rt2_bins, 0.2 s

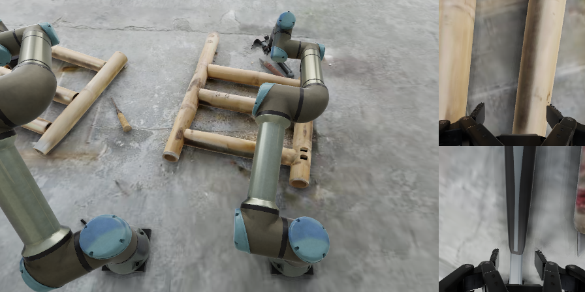R 1022 -308 29, 48 0 -88, -43 87 -24, 54. L 634 746 116, 0 0 -100, 97 -24 0, 87. Camera -155 -17 952, 52 -1 -85, 1 -100 2

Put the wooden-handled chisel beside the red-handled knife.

0 127 128 138 128 128 128 99 128 128 128 128 128 128 0
